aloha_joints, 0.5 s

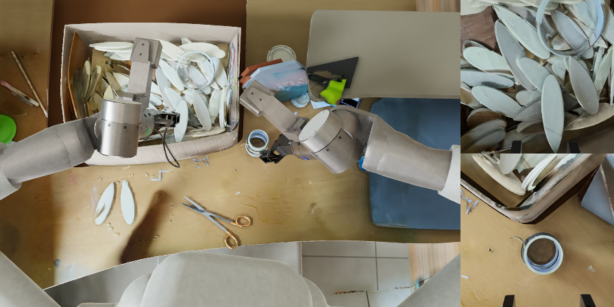R joints 93 52 -107 -123 113 52 -33, 350 -96 133, 22 26 -94, 77 -64 0, 57. L joints -76 53 85 -122 -144 27 72, 400 140 153, 37 -14 -92, -16 -98 9, 40. Camera 104 -7 1080, 23 0 -97, 2 -100 0
[-1.326, 0.930, 1.485, -2.130, -2.508, 0.471, 1.255, 0.58, 1.629, 0.909, -1.871, -2.141, 1.967, 0.903, -0.569, 0.81]

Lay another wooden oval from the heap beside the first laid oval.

[-1.332, 0.849, 1.497, -2.109, -2.519, 0.421, 1.304, 0.59, 1.629, 0.909, -1.871, -2.141, 1.967, 0.903, -0.569, 0.83]
